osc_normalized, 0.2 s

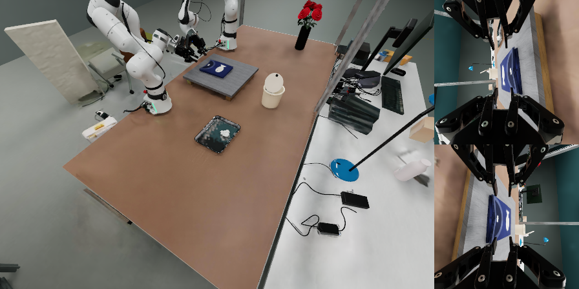R 3 -59 158, 90 24 -37, 37 3 93, 34. L 4 74 154, 87 -34 -36, -36 8 -93, 35. Camera 850 -1146 862, -31 50 -81, 86 51 -2

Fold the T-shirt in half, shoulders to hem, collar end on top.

[0.002, -0.077, 0.182, 0.067, 0.159, 0.030, -0.20, 0.027, 0.098, 0.175, -0.033, 0.178, -0.017, -0.19]
